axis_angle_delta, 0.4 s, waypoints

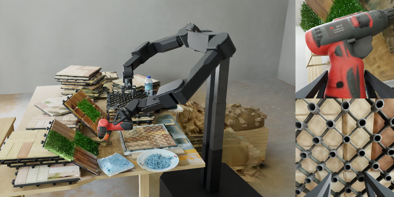R 424 -246 145, 5 21 -98, 97 -23 0, 52. L 612 144 139, 81 30 -51, -34 -47 -81, 57. Camera 984 1687 878, -32 -88 -34, -94 34 0

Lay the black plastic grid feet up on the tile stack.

right position: -0.1 0.1 -0.2; rotation: -0.27 0.78 0.56 0.5; gripper: 1.2
left position: -0.1 0.0 -1.0; rotation: -0.36 0.67 0.64 0.2; gripper: 1.6
